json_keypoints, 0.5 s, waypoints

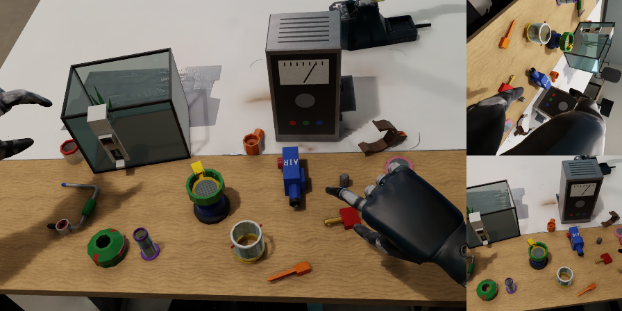R 365 -189 164, 39 68 -62, 26 56 78, 59, tips -18 65 182, -19 144 190, -26 87 129, -44 91 126, -64 96 121. L 402 242 259, 40 -55 -73, 51 -53 68, 56, tips 9 87 159, 9 168 163, 19 114 109, 37 109 105, 54 114 103. Camera 12 -189 710, 60 23 -76, 19 -97 -14
{"right": {"points": [318.4, -270.8, 238.4, 355.2, -211.4, 133.1, 375.5, -166.6, 195.3], "thumb": [-18.2, 64.9, 181.9], "index": [-19.4, 143.9, 189.8], "middle": [-26.3, 87.1, 128.5], "ring": [-43.8, 90.8, 126.4], "little": [-64.5, 96.0, 121.0]}, "left": {"points": [354.3, 308.5, 347.1, 421.4, 222.1, 284.7, 382.7, 262.6, 233.3], "thumb": [9.3, 86.9, 158.6], "index": [8.6, 167.9, 163.1], "middle": [19.4, 114.2, 109.3], "ring": [36.5, 109.3, 105.4], "little": [54.0, 113.6, 103.0]}}

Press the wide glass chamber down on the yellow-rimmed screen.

{"right": {"points": [356.5, -224.0, 226.8, 355.4, -172.7, 110.9, 392.1, -120.7, 162.5], "index": [-19.5, 143.3, 189.9]}, "left": {"points": [354.2, 308.3, 347.3, 422.6, 220.8, 286.6, 381.5, 263.8, 231.9], "thumb": [9.3, 87.2, 158.6], "index": [8.7, 167.5, 163.1], "ring": [36.5, 109.4, 105.2]}}
